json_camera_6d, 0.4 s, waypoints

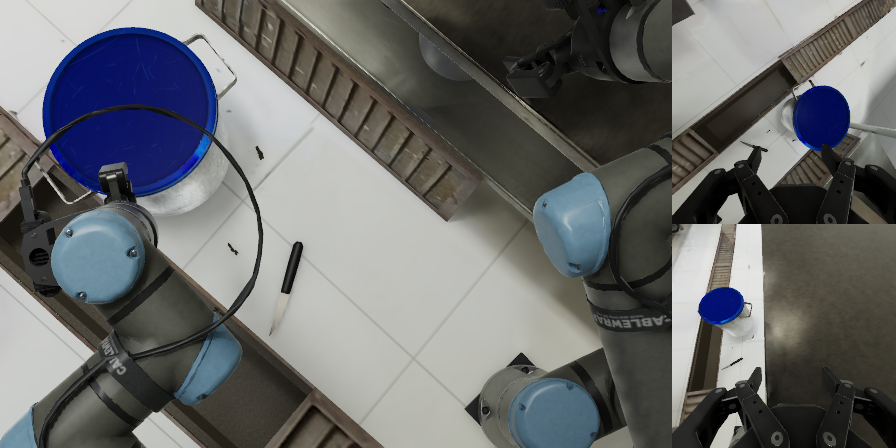R 221 -203 910, -31 -22 92, 73 -68 8, 87. L -247 1 1007, -17 -10 98, -18 -98 -13, 88. Camera 1436, 0 -15 -99
{"right": {"position": [0.221, -0.203, 0.910], "rotation": [-0.609, -0.699, -0.375, 0.729, -0.680, 0.085], "gripper": 0.087}, "left": {"position": [-0.247, 0.001, 1.007], "rotation": [-0.970, 0.196, -0.144, -0.179, -0.976, -0.127], "gripper": 0.088}}

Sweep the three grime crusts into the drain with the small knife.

{"right": {"position": [0.221, -0.203, 0.910], "rotation": [-0.609, -0.699, -0.375, 0.729, -0.680, 0.085], "gripper": 0.087}, "left": {"position": [-0.195, -0.020, 1.173], "rotation": [-0.801, 0.595, -0.068, -0.592, -0.803, -0.060], "gripper": 0.088}}
